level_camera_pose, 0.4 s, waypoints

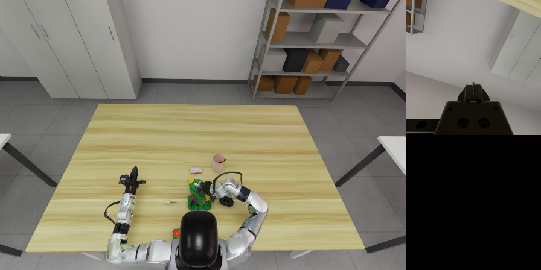R 10 907 432, -47 76 44, 70 2 72, 26. L -311 850 500, -1 -10 100, -94 33 3, 0. Camera 1116, 2 76 65, 100 -3 0
R503727358453576544570502572026 L422713375499490600406533503000

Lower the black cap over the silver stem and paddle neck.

R503725357453576544570502572026 L422713375500490600406533503000
